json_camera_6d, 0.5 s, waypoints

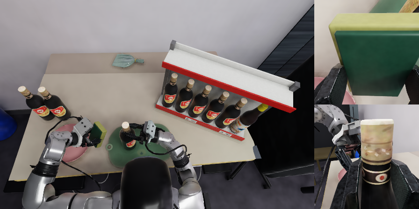R -125 98 676, -95 -27 -14, 16 -85 51, 28. L -259 133 731, 49 4 87, 69 60 -42, 57. Camera 855, 8 -49 -87
{"right": {"position": [-0.125, 0.098, 0.676], "rotation": [0.251, -0.460, -0.852, 0.164, -0.847, 0.506], "gripper": 0.028}, "left": {"position": [-0.259, 0.133, 0.731], "rotation": [0.535, -0.802, -0.265, 0.686, 0.595, -0.419], "gripper": 0.057}}

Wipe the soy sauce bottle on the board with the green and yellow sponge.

{"right": {"position": [-0.125, 0.098, 0.676], "rotation": [0.252, -0.461, -0.851, 0.162, -0.847, 0.506], "gripper": 0.000}, "left": {"position": [-0.214, 0.117, 0.681], "rotation": [0.378, -0.603, -0.703, 0.360, 0.795, -0.488], "gripper": 0.016}}
